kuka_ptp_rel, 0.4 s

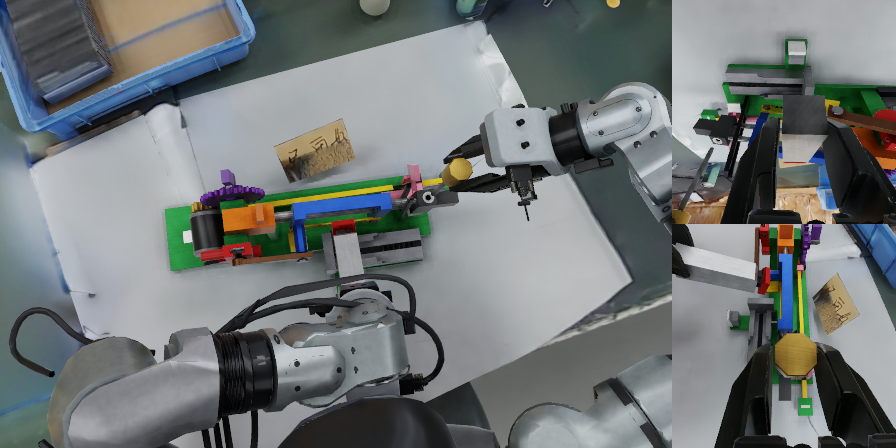R joints -91 -95 82 5 69 -1 73, 275 -165 204, 12 78 -61, 99 -15 0, 24. L joints -142 35 -98 -32 -19 9 -66, 181 -26 166, 25 -4 -97, 16 99 0, 26. Camera 155 4 824, 17 -5 -98, -30 -95 0

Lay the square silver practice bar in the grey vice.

R: GRIP(0.0)
L: PTP_REL {A1 0.51, A2 -1.25, A3 -0.49, A4 -0.37, A5 0.09, A6 0.98, A7 0.38}
L: GRIP(0.0)
